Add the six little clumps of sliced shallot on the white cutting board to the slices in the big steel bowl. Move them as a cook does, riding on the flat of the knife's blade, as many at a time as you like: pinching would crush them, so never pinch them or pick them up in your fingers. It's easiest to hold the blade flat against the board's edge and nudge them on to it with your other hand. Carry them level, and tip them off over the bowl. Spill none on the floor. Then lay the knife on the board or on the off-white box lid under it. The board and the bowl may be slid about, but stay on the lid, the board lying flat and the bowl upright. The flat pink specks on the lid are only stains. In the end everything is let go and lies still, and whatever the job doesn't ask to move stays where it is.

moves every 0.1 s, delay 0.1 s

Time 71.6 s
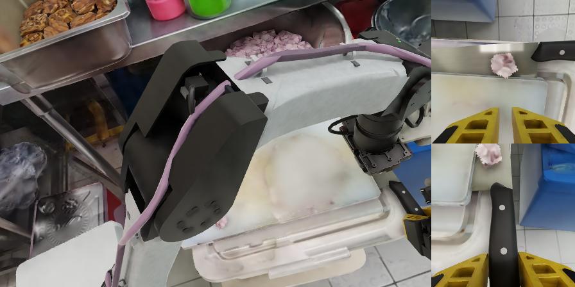C556 R564639296479570569596499530023 L544626315515599506526502403010

L471496491498497502500
L473495491498496502500
L470499490498496503500
L459502486497495504500
L469500490497495503500
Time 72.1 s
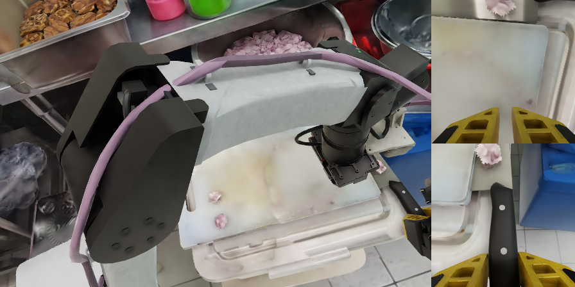C556 R564639296479570569596499530023 L529625310511599504529501404010

L471498492498495502500
L469499490498495502500
L459502486497495503500
L469500490498495502500
L471499490499496501500
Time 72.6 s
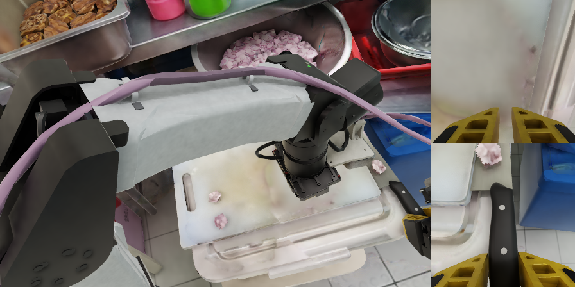C556 R564639296479570569596499530023 L517624307509600504533501406010

L468500488499496501500
L459502485498495502500
L470500490499496501500
L471500490500497500500
L467501488500497500500
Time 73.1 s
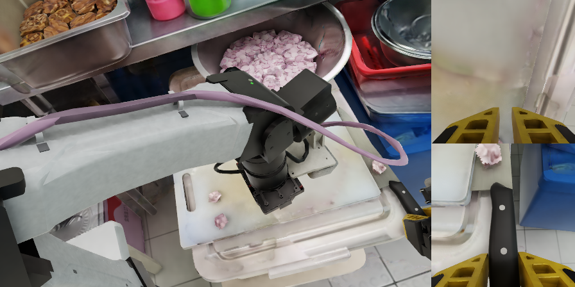C556 R564639296479570569596499530023 L503622302510599505539501408010

L459502485500496499500
L471500490
L471500489503498498500
L468502488505499497500
L460502485507498495500
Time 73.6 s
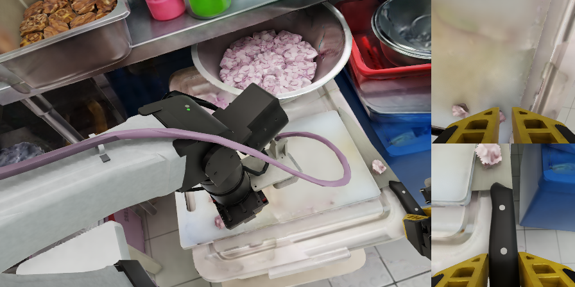C556 R564639296479570569596499530023 L489622297514598510543504410010

L471500491505499496500
L481500494508501496500
L486502495511503496500
L484504494514503495500
L485499497518502492500
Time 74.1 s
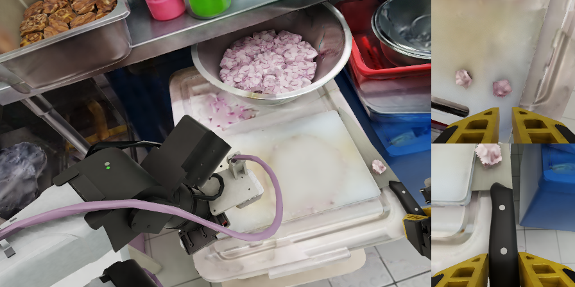C556 R564639296479570569596499530023 L478622293523594525545513411010

L486497500518502492500
L486498500518502493500
L486499499517502494500
L490501498511502497500
L495502498504502500500
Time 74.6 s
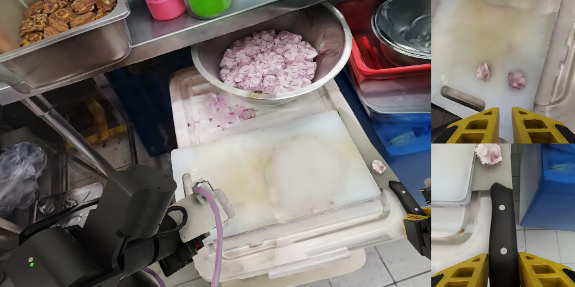C556 R564639296479570569596499530023 L473620293536579550547531417010

L498503499
L500503499
L500502499
L501502499
L501502499
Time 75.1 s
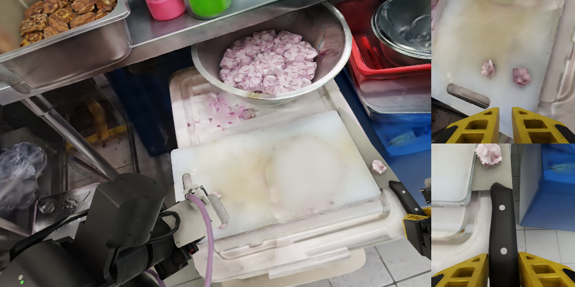C556 R564639296479570569596499530023 L472620293535579550546532417010

L501502499
L502500500
hold
hold
L502499500
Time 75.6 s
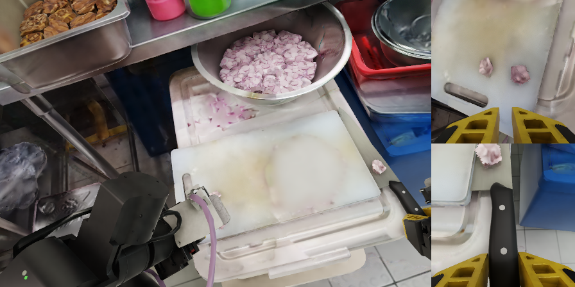C556 R564639296479570569596499530023 L472621293534580549545531417010

L502498500
L501498501
L501498501
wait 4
L500501501497499501500
L500504500492498503500
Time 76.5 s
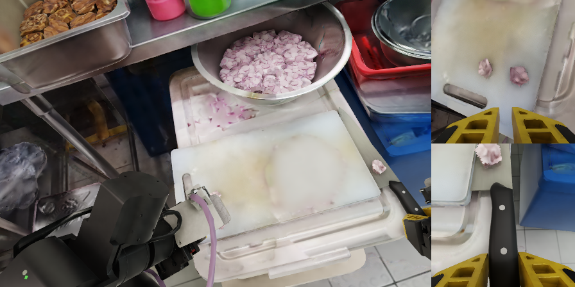C556 R564639296479570569596499530023 L472621293535580548545531416010

L500506500489497505500
L501504501488497504500
L501503502486495505500
L501504502484494507500
L501506502484495508500
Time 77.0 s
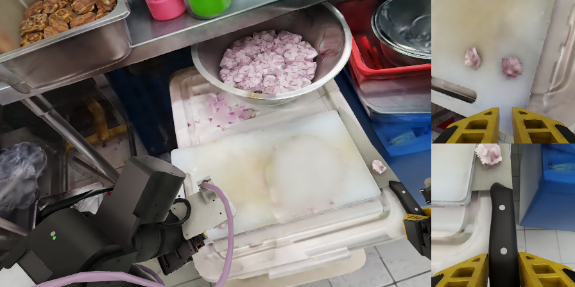C556 R564639296479570569596499530023 L472625292524592532545519413010

L501506501486496508500
L501504501489496506500
L501503501491496505500
L500504501491497505500
L500505500491497505500
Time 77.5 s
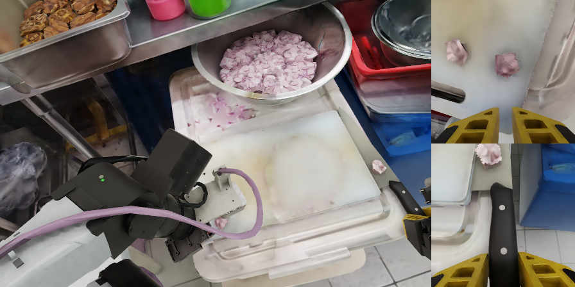C556 R564639296479570569596499530023 L472629293513598516546509412010

L499502499494498504500
L499499499497498502500
L499496499
L499495499
L499496499
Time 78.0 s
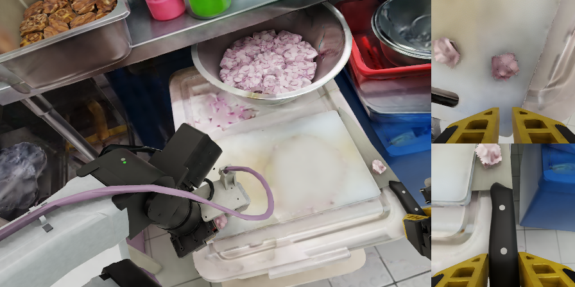C556 R564639296479570569596499530023 L472631293509599511546505411010

L498496499
L498497498
L498498498
L498500497
L498500498
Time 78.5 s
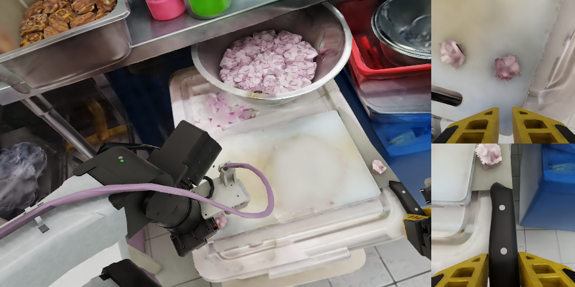C556 R564639296479570569596499530023 L473630293510599512547506412010

hold
hold
hold
hold
L500509500493499504500
L501517500486498509500
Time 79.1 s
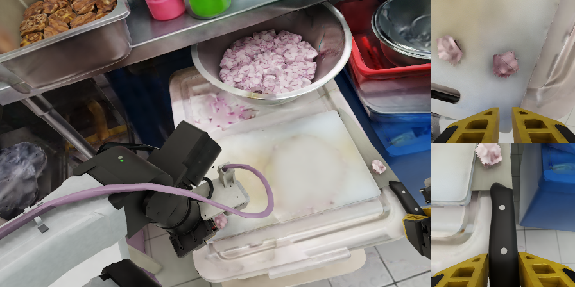C556 R564639296479570569596499530023 L472630293509599511547505412010

L502520501483498511500
L504519501484497511500
L509510504491498507500
L513504507495499504500
L517503508497499503500
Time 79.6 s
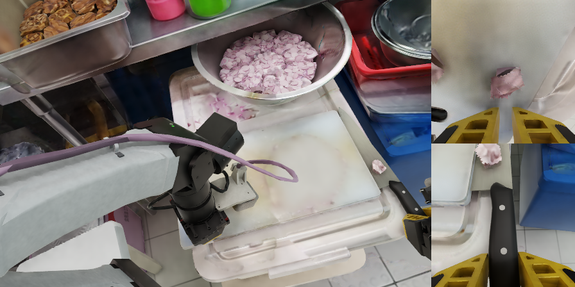C556 R564639296479570569596499530023 L474635294495599491550495413010

L518503508497499503500
L521503510498499502500
L522503512
L524503512499500502500
L525503511
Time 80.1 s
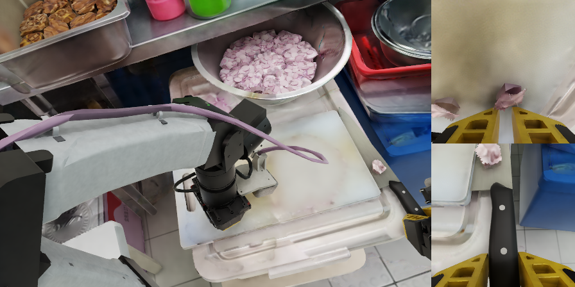C556 R564639296479570569596499530023 L483635300493599490550494414010

L525504510499502501500
L524504510
L524504509499502501500
L525504509500502500500
L524504508500503500500
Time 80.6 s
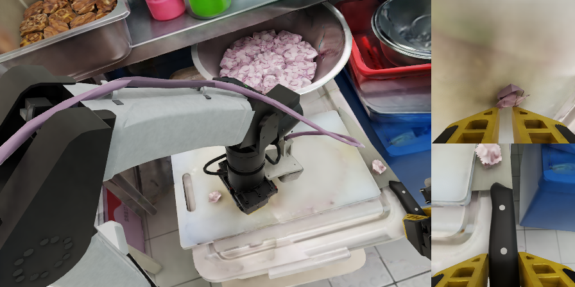C556 R564639296479570569596499530023 L494635305493599491548495412010

L524504507
L525505508500502500500
L525505508
L524506507500502500500
L524506507
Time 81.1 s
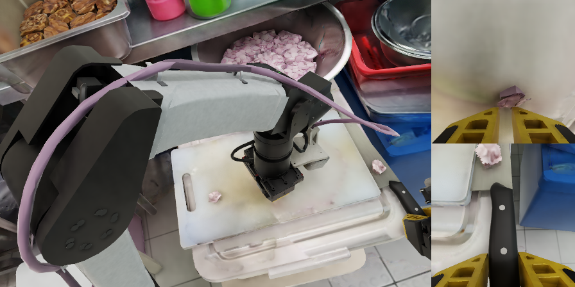C556 R564639296479570569596499530023 L506635311496600494545497411010

L524506506500502500500
L525506506500502499500
L524507506500502499500
L525508506500501499500
L526508507500501499500
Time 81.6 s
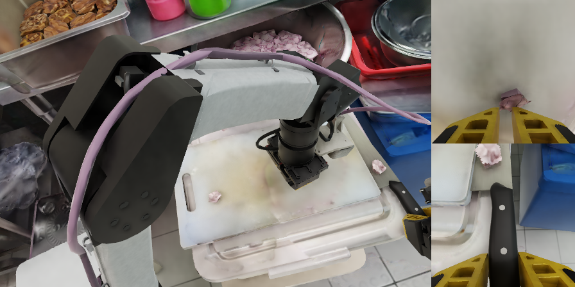C556 R564639296479570569596499530023 L517634316499600498543498410010

L527509506501501499500
L528509506501502499500
L528509505501502499500
L528509506501502498500
L527509506501502498500
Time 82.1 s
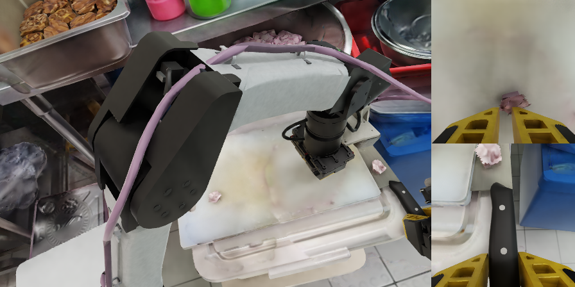C556 R564639296479570569596499530023 L529634320504600501540499409010

L527509506501502498500
L528510506501502498500
L527511505501502498500
L525512504
L522514503500501499500
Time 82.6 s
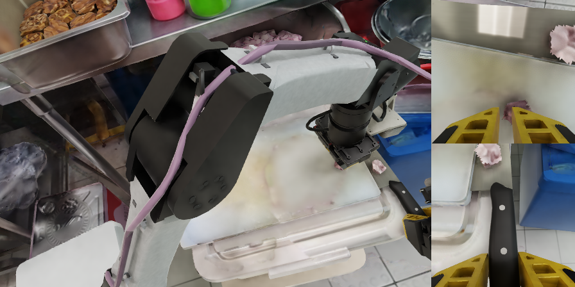C556 R564639296479570569596499530023 L540633325509599505539501408010

L520515502500501499500
L517515500500501499500
L519513502
L520511504501501498500
L519511503
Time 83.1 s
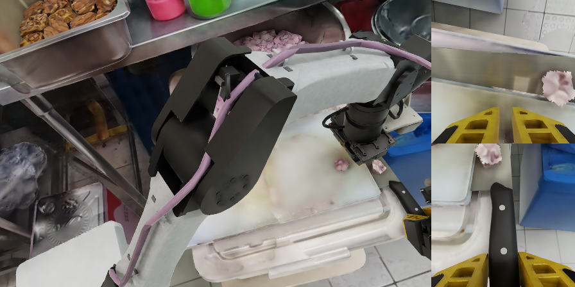C556 R564639296479570569596499530023 L547635327512599507538501408010

L511512500
L506512498
L499502498500501500500
L497491500501501499500
L489477496502501497500
L481462492503501496500
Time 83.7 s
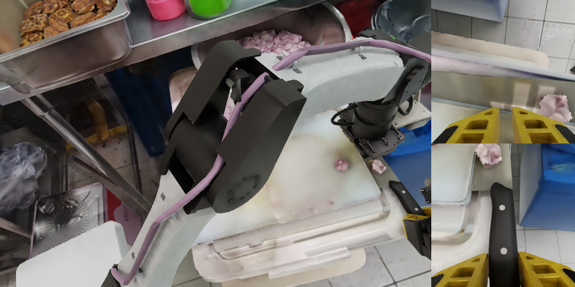C556 R564639296479570569596499530023 L549634328514599507538502407010

L484465492503501496500
L492474498503501496500
L496493501
L495506500
L495508500
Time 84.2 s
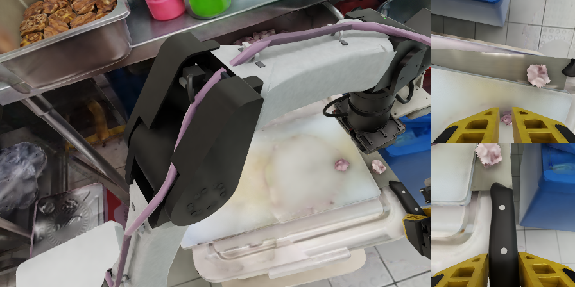C556 R564639296479570569596499530023 L547623326518598511538503408010

L495507500
L497505500
L499502501
hold
hold
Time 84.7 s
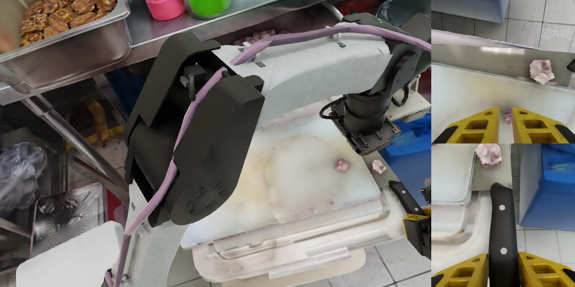C556 R564639296479570569596499530023 L545625326517598510537503407010

hold
hold
L487498492498498501500
L474497485497497502500
L467493481497496503500
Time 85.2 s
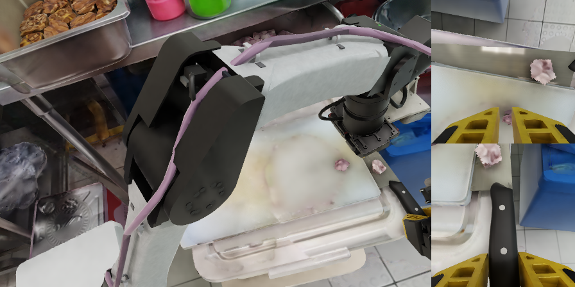C556 R564639296479570569596499530023 L542627324515599508537502407010

L466484481498495501500
L470482483499494500500
L471486483499494500500
L479490488499495500500
L489500493498496501500
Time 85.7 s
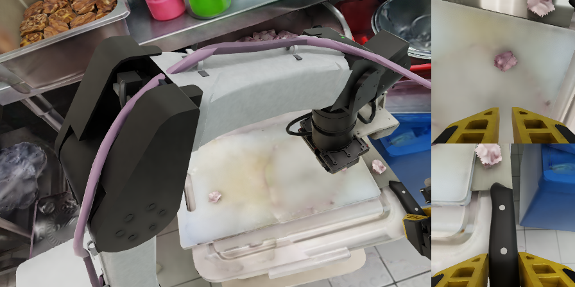C556 R564639296479570569596499530023 L529624317512599506541501409010

L497507498498497502500
L500511499497497503500
L500515499497497504500
L500517499496497505500
L501516500497498504500
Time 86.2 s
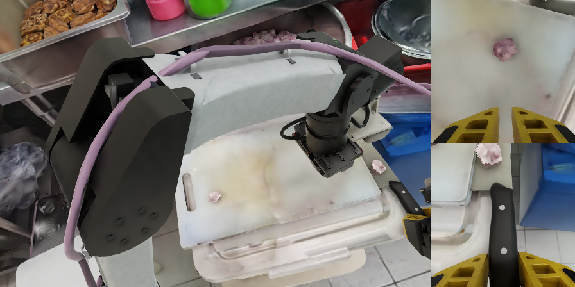C556 R564639296479570569596499530023 L528626316510599505542500409010

L502513500498498503500
L504510501498498502500
L504510501498498502500
L503508501498498502500
L504505501
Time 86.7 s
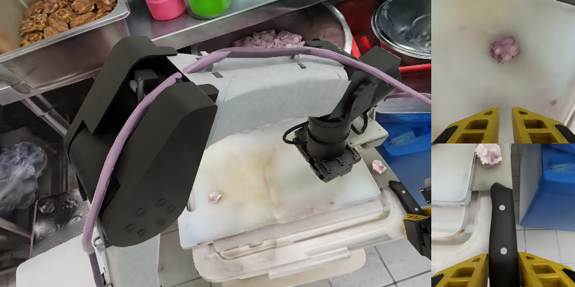C556 R564639296479570569596499530023 L528630316507600502542499409010

L504501502
L504501502
L504501502
L504502501
L502502501
L500501499
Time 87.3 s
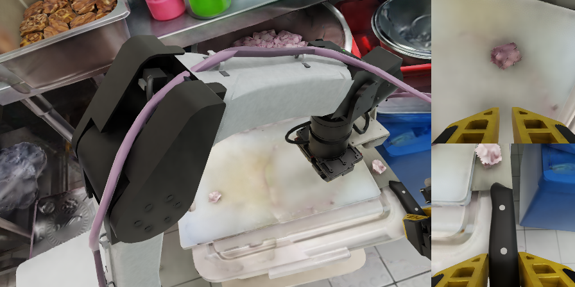C556 R564639296479570569596499530023 L529630317507600503543499410010

hold
hold
hold
hold
hold
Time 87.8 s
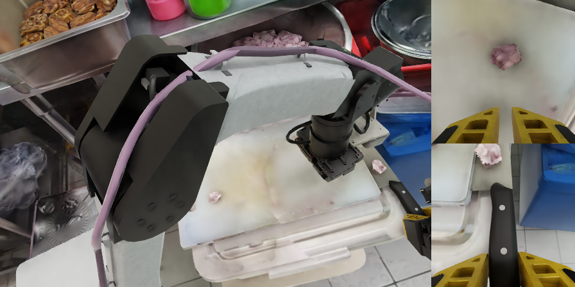C556 R564639296479570569596499530023 L529630317506600502544499410010

hold
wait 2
L503508500499500502500
L506516500498499503500
L510519501498499503500
L511517502499498502500
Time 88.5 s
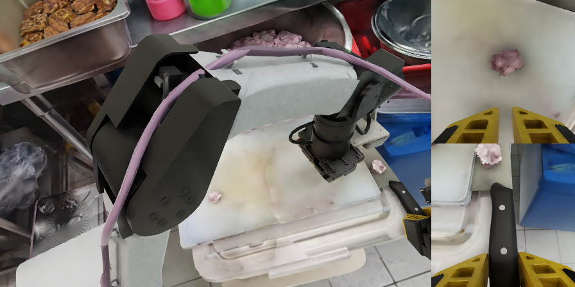C556 R564639296479570569596499530023 L529634317503600500545498411010

L515508504
L518502506502500498500
L519500507502500497500
L518501506502500497500
L518501507502500497500
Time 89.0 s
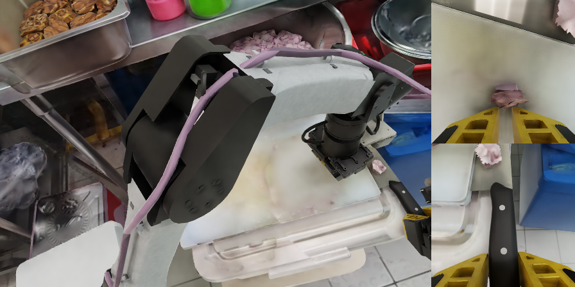C556 R564639296479570569596499530023 L535637320504600500547498411010

L519501506502500497500
L520501506502500497500
L520502506502500497500
L519503506502500497500
L519504505502500497500
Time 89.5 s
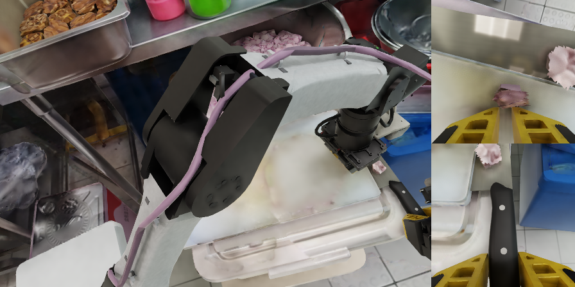C556 R564639296479570569596499530023 L542637323508600503547499412010

L519504505502500497500
L520505506502500497500
L519505506502500497500
L518506505502500497500
L513506503502500498500
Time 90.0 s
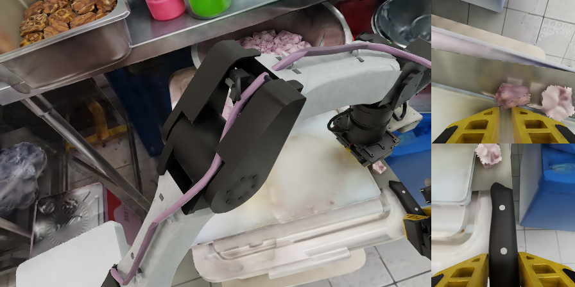C556 R564639296479570569596499530023 L548636326511599505548499412010

L509506501
L503496500502502498500
L500485500503504497500
L489472496504504496500
L479459492505504495500
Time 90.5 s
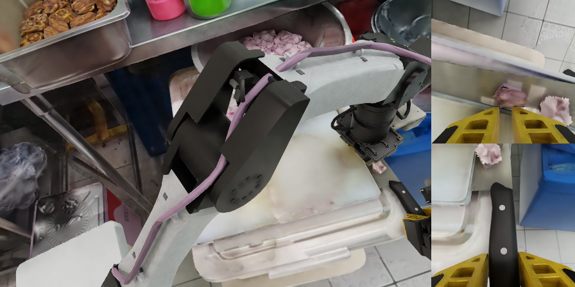C556 R564639296479570569596499530023 L549636327512599505547499412010

L468458488504504497500
L464462491504504497500
L461476493502503500500
L456489492500503502500
L456493491500503503500
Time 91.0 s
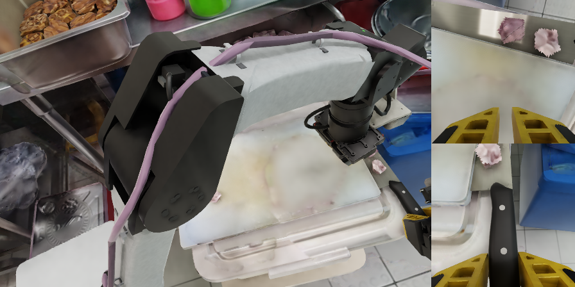C556 R564639296479570569596499530023 L535626322512599506545500411010

L455492489500503502500
L456488490501503501500
L456488490502503500500
L456489490502504500500
L456491489502504500500
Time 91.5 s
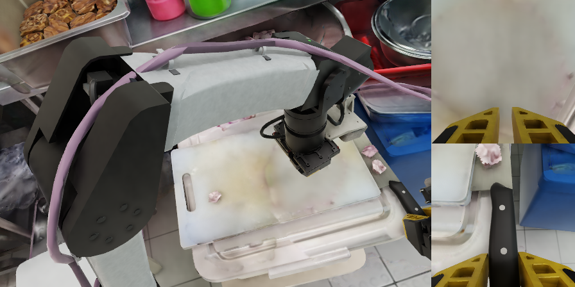C556 R564639296479570569596499530023 L516625317507600503545500411010

L457492490502504500500
L457494490502504500500
L456494490503504499500
L455495489503504499500
L456495489504504499500
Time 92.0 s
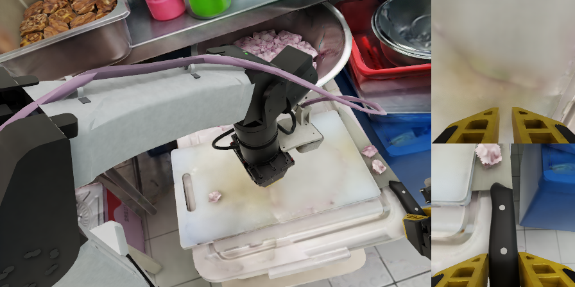C556 R564639296479570569596499530023 L498624312506600503544500410010

L457495489505505498500
L457496488506505498500
L456497488507505498500
L457497489509506498500
L458497489510506499500
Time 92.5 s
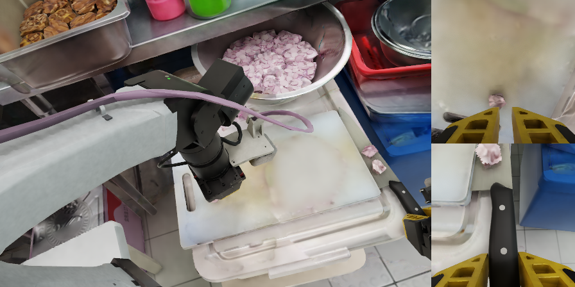C556 R564639296479570569596499530023 L480622308508599509544505411010

L461498490511506499500
L471499492509506500500
L484510494500506503500
L495518496492505505500
L499522498489504506500
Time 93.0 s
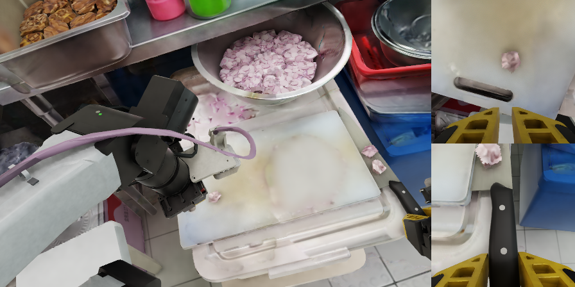C556 R564639296479570569596499530023 L470622305508599514542509410010

L499516499492502504500
L501508503497502502500
L503504505499502501500
L503506505498502501500
L503507504497502502500
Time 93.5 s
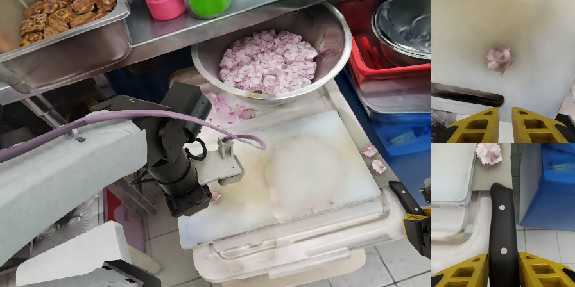C556 R564639296479570569596499530023 L469629304502600500541499409010

L502506504497502502500
L503506504497502502500
L502505504
L502502503
L502500503
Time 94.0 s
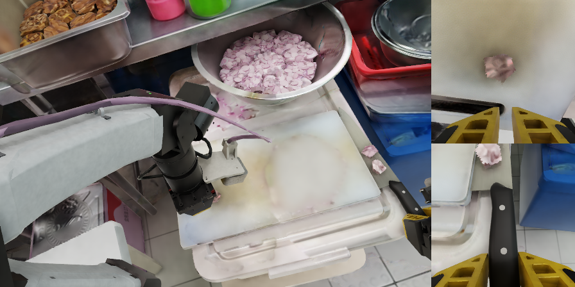C556 R564639296479570569596499530023 L470632305499600494541495409010

L501499502
L501499502
L501499502
L501499502
L501499502
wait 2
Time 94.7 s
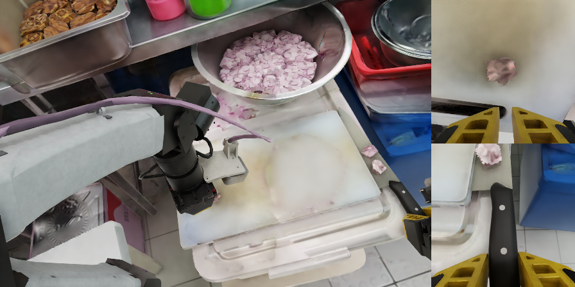C556 R564639296479570569596499530023 L470632305500600495541495409010

hold
hold
hold
hold
hold
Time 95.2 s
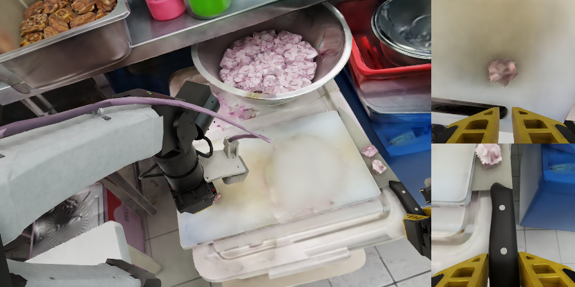C556 R564639296479570569596499530023 L470632306500600496540496408010

hold
L501508500494501503500
L503515502489502505500
L506516504489502505500
L508511504492501504500
L513504505497500502500
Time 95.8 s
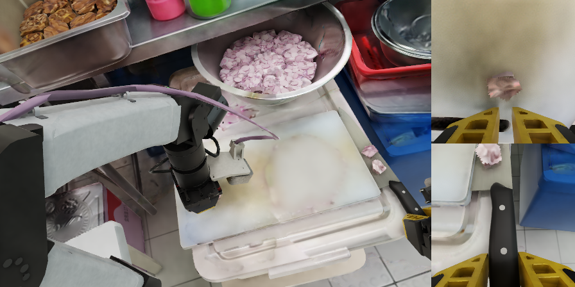C556 R564639296479570569596499530023 L471636306495599487538490408010

L517501507499498502500
L521501508499496502500
L523502508499493502500
L525502509500493502500
L528502510500493502500
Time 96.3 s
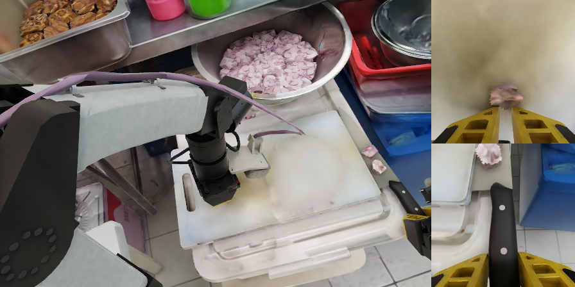C556 R564639296479570569596499530023 L480636310494599488537491408010

L529502510500493502500
L529503511500494501500
L527503509500494501500
L527504509500495501500
L528504509500495501500
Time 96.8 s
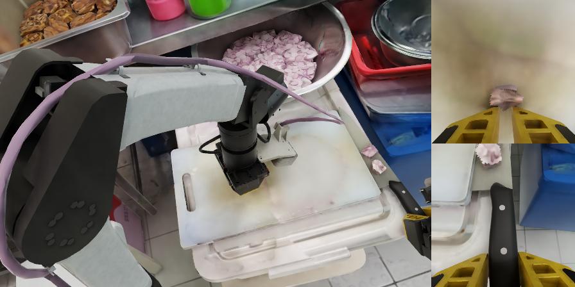C556 R564639296479570569596499530023 L492635314495599491539494408010

L527505509500495501500
L526505509500495500500
L525505509500496500500
L525505509501496500500
L526505509501496500500
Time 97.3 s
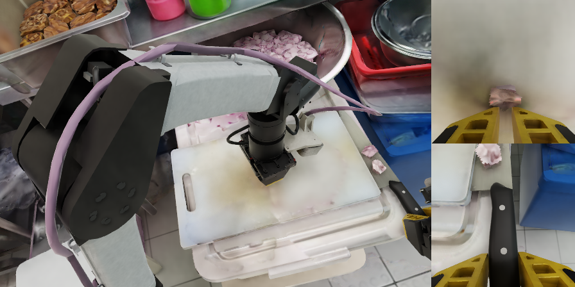C556 R564639296479570569596499530023 L505635319497600495540497408010

L526505509501496500500
L525506509500496499500
L524506509500497499500
L523507509500497499500
L524507508500497499500
